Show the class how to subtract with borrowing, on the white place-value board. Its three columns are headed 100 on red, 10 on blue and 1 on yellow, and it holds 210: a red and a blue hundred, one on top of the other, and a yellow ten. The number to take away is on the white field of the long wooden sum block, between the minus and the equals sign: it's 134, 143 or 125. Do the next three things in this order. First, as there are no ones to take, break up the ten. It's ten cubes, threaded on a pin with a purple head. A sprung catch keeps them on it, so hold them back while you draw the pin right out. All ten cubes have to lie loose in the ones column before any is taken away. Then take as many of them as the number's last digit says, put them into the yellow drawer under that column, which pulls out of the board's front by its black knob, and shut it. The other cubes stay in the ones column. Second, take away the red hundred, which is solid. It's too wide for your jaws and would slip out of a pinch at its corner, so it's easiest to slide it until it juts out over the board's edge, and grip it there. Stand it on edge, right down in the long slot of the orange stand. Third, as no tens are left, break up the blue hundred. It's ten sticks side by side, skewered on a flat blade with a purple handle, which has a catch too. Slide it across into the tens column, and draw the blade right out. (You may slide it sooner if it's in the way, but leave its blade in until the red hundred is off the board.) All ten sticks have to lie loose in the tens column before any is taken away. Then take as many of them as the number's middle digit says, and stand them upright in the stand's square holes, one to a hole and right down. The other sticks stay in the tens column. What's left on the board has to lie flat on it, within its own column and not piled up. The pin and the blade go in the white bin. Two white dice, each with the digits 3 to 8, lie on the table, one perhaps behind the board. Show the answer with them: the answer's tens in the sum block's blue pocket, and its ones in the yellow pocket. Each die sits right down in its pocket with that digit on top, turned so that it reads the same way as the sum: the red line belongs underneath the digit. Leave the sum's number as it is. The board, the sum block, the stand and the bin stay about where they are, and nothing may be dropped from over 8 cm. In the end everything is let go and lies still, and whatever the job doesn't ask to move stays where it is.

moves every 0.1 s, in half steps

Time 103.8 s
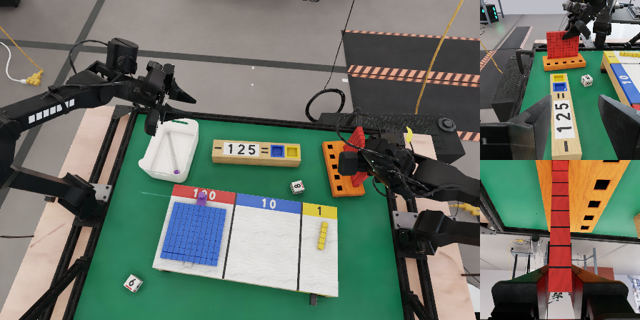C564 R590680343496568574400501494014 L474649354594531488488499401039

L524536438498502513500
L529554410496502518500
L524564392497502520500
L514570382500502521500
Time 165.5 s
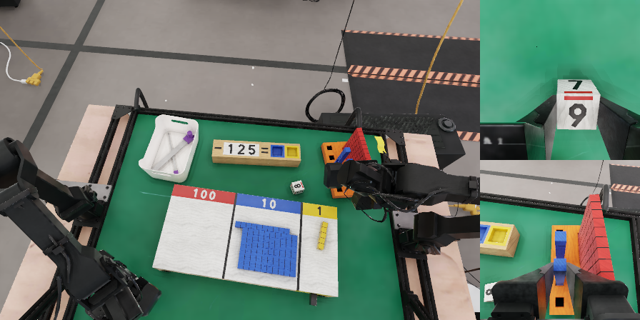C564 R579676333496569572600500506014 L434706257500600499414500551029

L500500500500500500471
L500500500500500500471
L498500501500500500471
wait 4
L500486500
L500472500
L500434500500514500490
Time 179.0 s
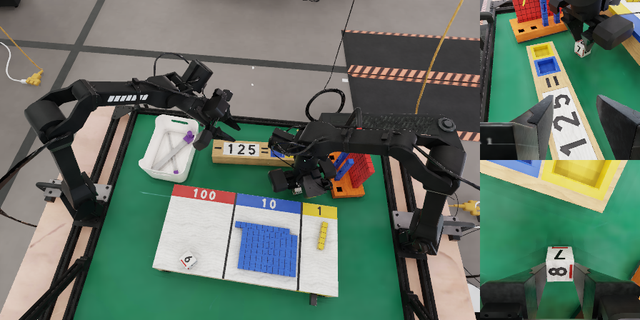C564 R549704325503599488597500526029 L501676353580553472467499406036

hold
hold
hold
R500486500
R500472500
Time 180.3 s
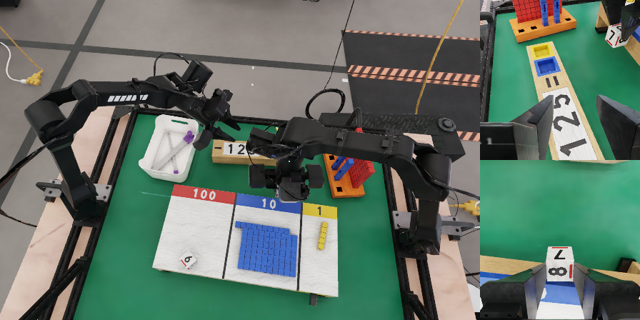C564 R533688316500599488600500500029 L501676353580553472467499406036

hold
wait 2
R499500503498504501490
R498500508498512501490
R498500517498524501490
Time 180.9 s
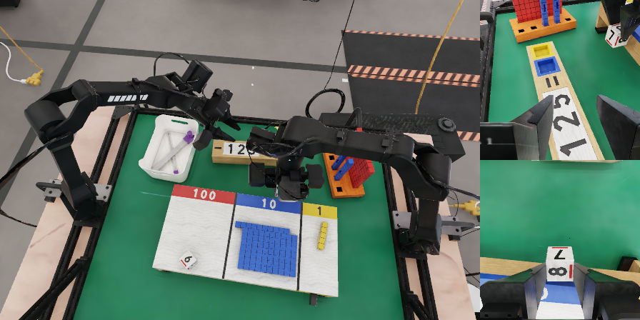C564 R533687317499599487600500495029 L501676353580553472467499406036

R496502527498536501490
R495502534498546501490
R494504540496556500490
R493504547494562501490
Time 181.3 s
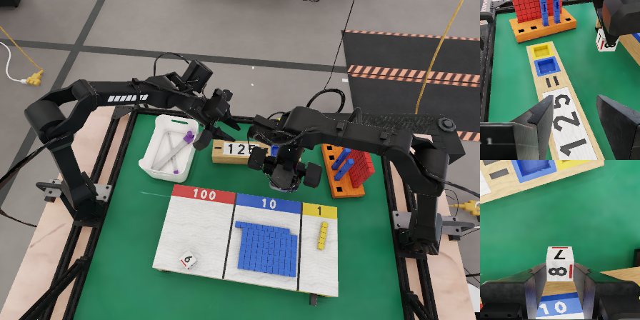C564 R532688323495599486593500463029 L501676353580553472467499406036

R495502550492566502490
R499502553492570502490
R500502555492572502490
R500502556492572502490
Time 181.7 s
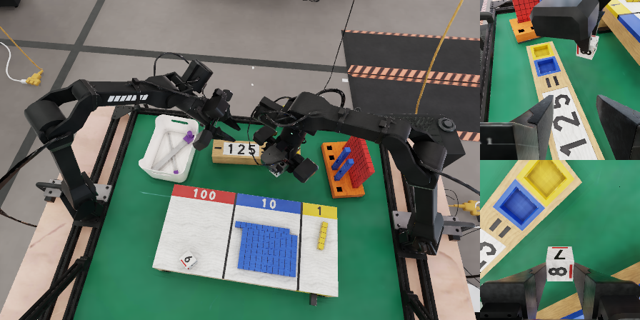C564 R531688334487598486565498424029 L501676353580553472467499406036

R503504557489572501490
R502504555488568502490
R505502552488564504490
R505500547490558503490
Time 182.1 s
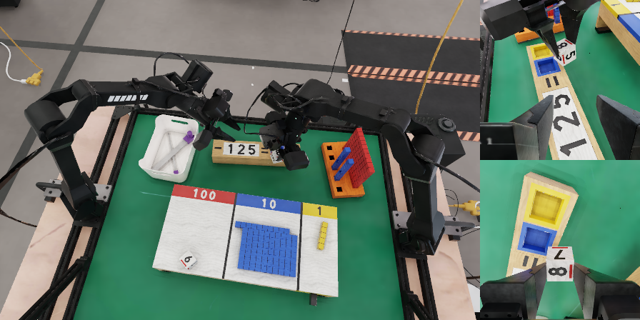C564 R531689345480597487524492403029 L501676353580553472467499406036

R506502542492550502490
R506502533492540502490
R504500525494530501490
R502500517496518500490
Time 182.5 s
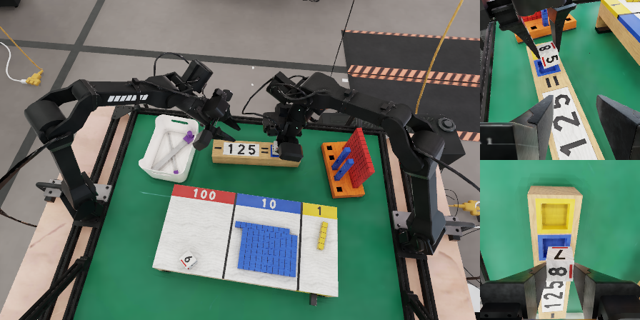C564 R532689351476596489498488401029 L501676353580553472467499406036

R501500506498508501490
hold
hold
hold
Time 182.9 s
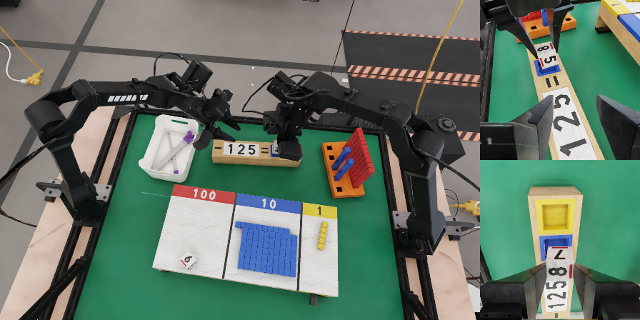C564 R532689351476596489496488401030 L501676353580553472467499406036

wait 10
R498506501
R500514500
R500514500
R500514500
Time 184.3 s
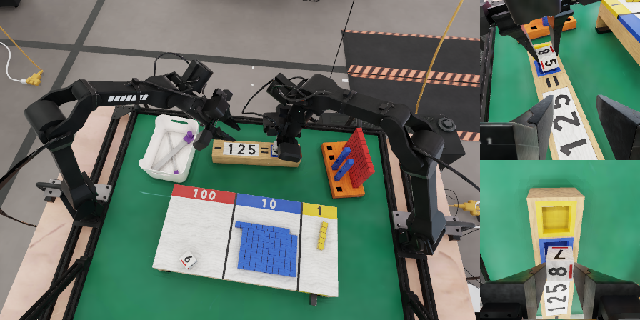C564 R532691351476596489496488401029 L501676353580553472467499406036

R499508498
R502506504
R505502504
R507502505
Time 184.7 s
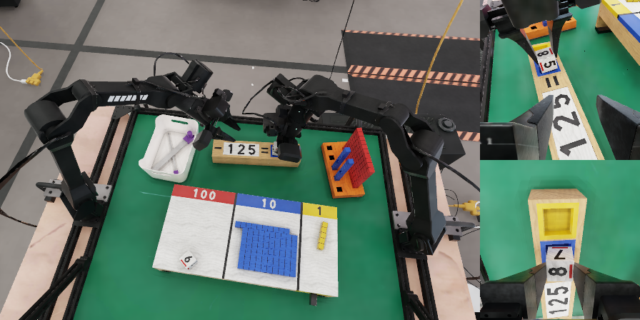C564 R532692352476596489496488401029 L501676353580553472467499406036

R507502505
R507502505
R506500506
R501502502504500495490
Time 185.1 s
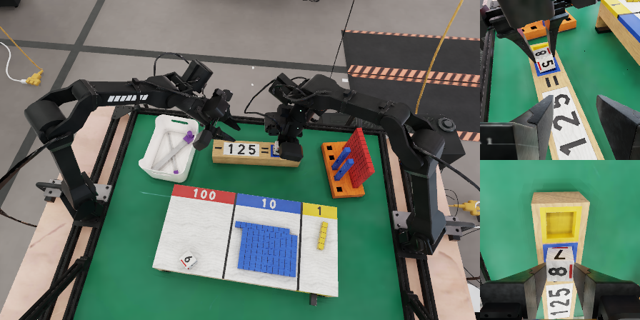C564 R533693352475596489497487401029 L501676353580553472467499406036

R498504501509500491490
R497506499511500487490
R500506500510500488490
R499506498507500492490
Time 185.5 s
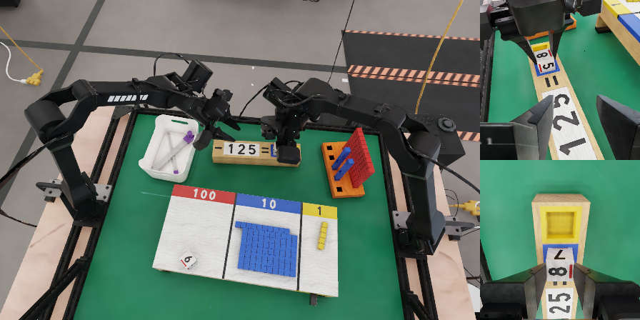C564 R533694352483598495497494400029 L501676353580553472467499406036

R497506499508502494490
R499508498507500492490
R499508498507500492490
R498502501504500495490
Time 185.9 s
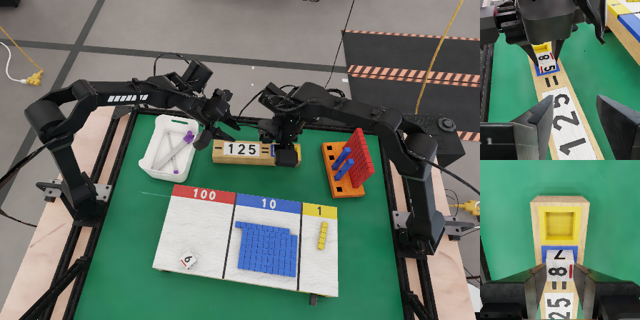C564 R533695352488599500496499400029 L501676353580553472467499406036

hold
hold
hold
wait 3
R500502500500500500515
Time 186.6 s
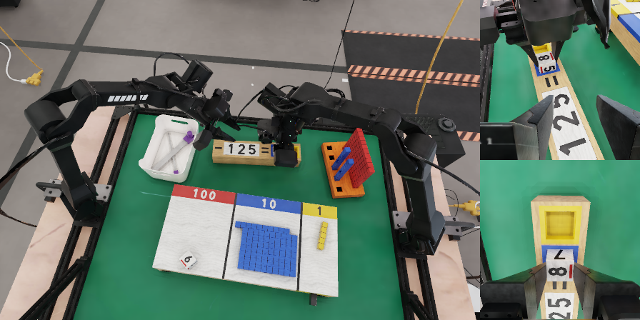C564 R533695352488599500496500400030 L501676353580553472467499406036

R500502500500500500515
R500502500500500500513
hold
hold
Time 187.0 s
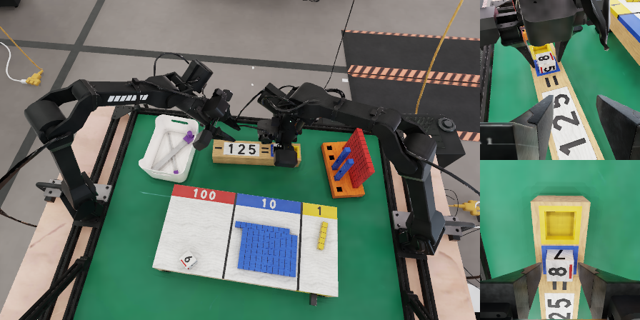C564 R533695352488599500496500400043 L501676353580553472467499406036

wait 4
R503468501
R505440497
R482426471499492512500
R457428441497482524500
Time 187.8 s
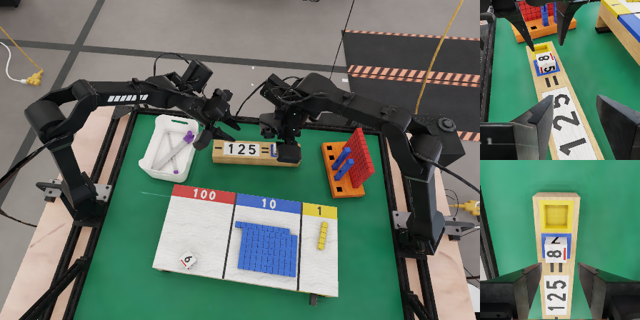C564 R531684349484599499499499400043 L501676353580553472467499406036

R466460457499486519500
R487486484499494507500
R504500503
R502498504
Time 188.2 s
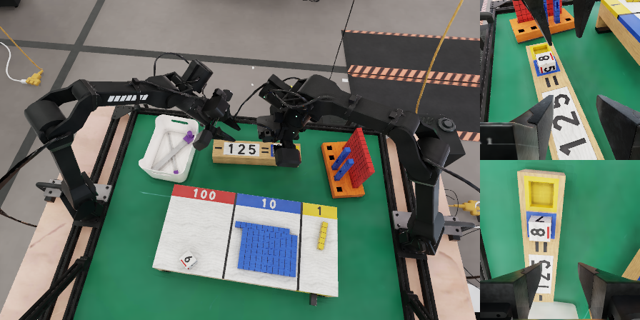C564 R528681345478598497504498400043 L501676353580553472467499406036

hold
hold
hold
R487502493499498503500
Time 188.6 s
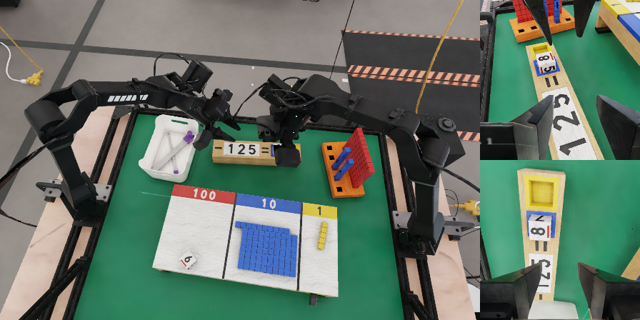C564 R528681344478597497504498400043 L501676353580553472467499406036

R454504472499490512500
R409506444497482524500
R373508406494470535500
R354508374490462541500
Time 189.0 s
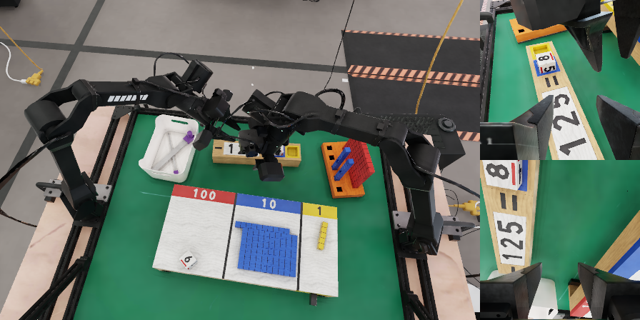C564 R509682331461592490520497402043 L501676353580553472467499406036

R351502343486456546500
R361494320483452545500
R382488307482450543500
R409486311482450539500
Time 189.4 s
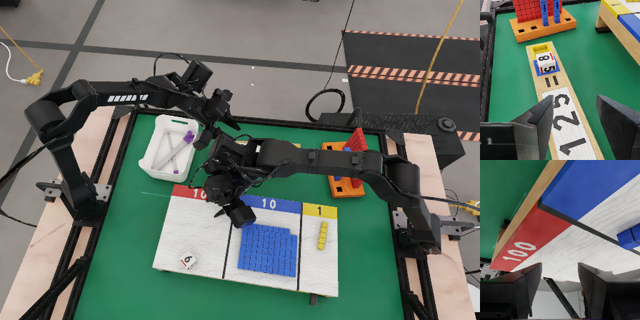C564 R483681295443574464551498414043 L501676353580553472467499406036

R438484332484456533500
R464486368486466525500
R481490417491480514500
R494496467496492505500
